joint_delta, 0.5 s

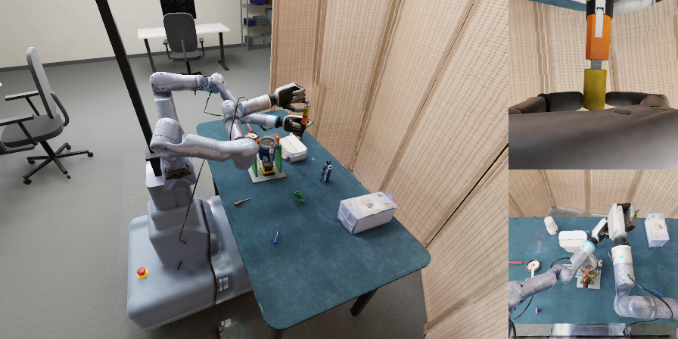R joints 65 -96 73 -110 -16 83 -192, 543 -149 439, 51 -75 -42, 85 52 10, 20, tips -7 110 106, -24 131 133, -28 82 82, -48 88 81, -64 89 70. L joints -89 -96 -12 -56 43 44 -78, 547 -131 349, -20 -93 30, 98 -21 -1, 23, tips -17 109 103, -2 131 135, 8 89 66, 27 85 67, 45 85 61. Camera 66 -923 873, 24 73 -65, 95 -32 -1

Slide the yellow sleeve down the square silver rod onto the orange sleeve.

R495493491504491495506501t500500500i500500500 L500500500500500500500477t500500500i500500500r500500500
